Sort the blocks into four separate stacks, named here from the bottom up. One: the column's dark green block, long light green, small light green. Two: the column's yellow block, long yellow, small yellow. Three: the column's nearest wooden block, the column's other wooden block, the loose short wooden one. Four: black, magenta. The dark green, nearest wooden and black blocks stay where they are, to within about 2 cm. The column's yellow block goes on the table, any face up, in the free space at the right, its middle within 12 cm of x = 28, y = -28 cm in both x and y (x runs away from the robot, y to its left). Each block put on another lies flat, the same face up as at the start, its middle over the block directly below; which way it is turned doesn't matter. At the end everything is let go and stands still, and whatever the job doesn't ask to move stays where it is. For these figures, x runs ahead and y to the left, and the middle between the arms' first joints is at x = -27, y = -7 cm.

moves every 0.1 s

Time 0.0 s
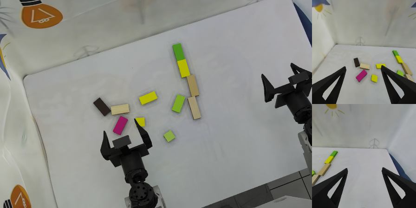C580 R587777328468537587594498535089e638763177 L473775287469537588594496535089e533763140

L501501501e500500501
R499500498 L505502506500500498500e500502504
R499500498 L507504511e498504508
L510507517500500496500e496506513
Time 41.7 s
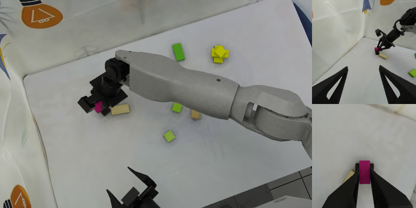C580 R455804305464587466432500573026e573738283 L472771250433537565570500572080e527743108

R499497501
R499497501
R499497501
R500498501
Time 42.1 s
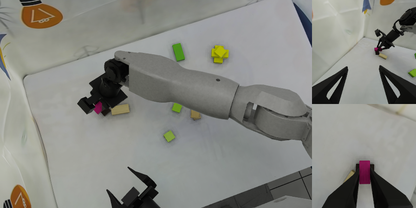C580 R455803305464587466432500573026e573738284 L472771250433537565570500572080e527743108

hold
hold
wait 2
R499503500500499500490
R499505499
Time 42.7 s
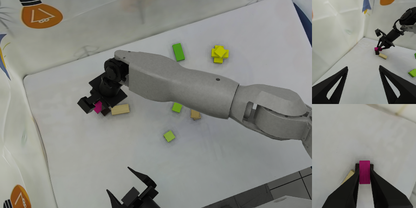C580 R454803305464587466431500572026e573738284 L472771250433537565570500572080e527743108

R499505500
R498505498
R498507497
R499506498
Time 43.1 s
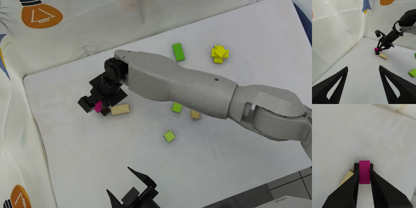C580 R454805306464587466431500572026e572737283 L472771250433537565570500572080e527743108

R499504498500499500528e498496502
R499503499500499500528e499496504
R500501500500500499524
R499499502500501500506
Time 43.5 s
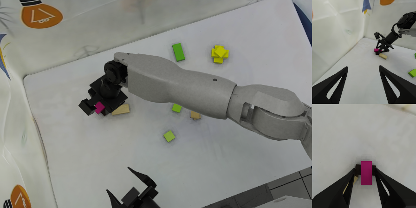C580 R455807305465587465430501571051e572737284 L472771250433537565570500572080e527743108

R499498502
hold
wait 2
R500494500
R500489500
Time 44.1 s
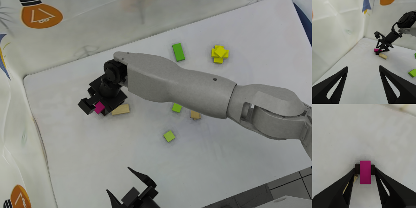C580 R454806305465587466430500572052e572736284 L472771250433537565570500572080e527743108

R504481500501499499500
R509476501502498499500
R528482505505495496490
R544491507507493493490
